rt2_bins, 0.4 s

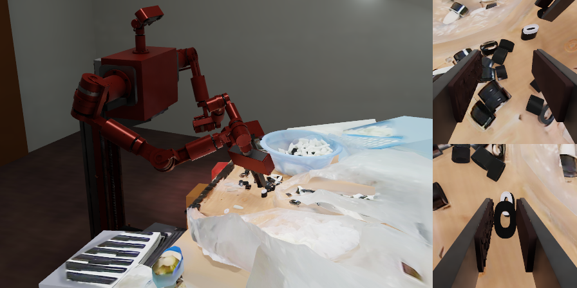R 514 -64 64, 19 46 -87, 93 -38 0, 18. L 463 48 98, 58 -44 -69, -61 -80 0, 40. Camera 949 -1738 846, -32 88 -34, 94 34 0

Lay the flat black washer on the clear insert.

0 134 141 118 127 129 128 218 128 128 128 128 128 128 146
